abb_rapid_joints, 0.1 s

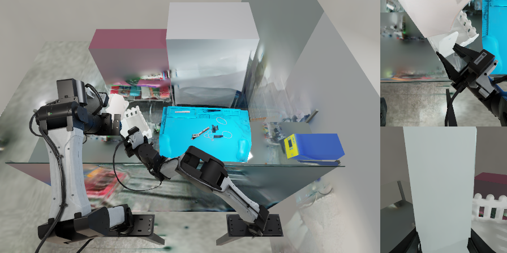R joints 62 139 80 60 18 4, 348 280 113, 73 68 2, 68 -73 -9, 38. L joints 12 76 98 -85 5 11, 269 289 303, 47 0 -88, -2 -100 -1, 98. Camera -104 0 886, 54 0 -84, 0 -100 0
T_ROB_R: MoveAbsJ [61.5,139.3,80.3,60.5,18.3,4.3], vmax, fine, tool0;
T_ROB_R: g_MoveTo 38.2;
T_ROB_L: MoveAbsJ [11.7,76.2,98.1,-84.7,5.4,11.4], vmax, fine, tool0;
T_ROB_L: g_MoveTo 98.2;

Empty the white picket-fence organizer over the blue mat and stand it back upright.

T_ROB_R: MoveAbsJ [63.3,142.4,85.3,59.7,29.0,-1.3], vmax, fine, tool0;
T_ROB_R: g_MoveTo 0.0;
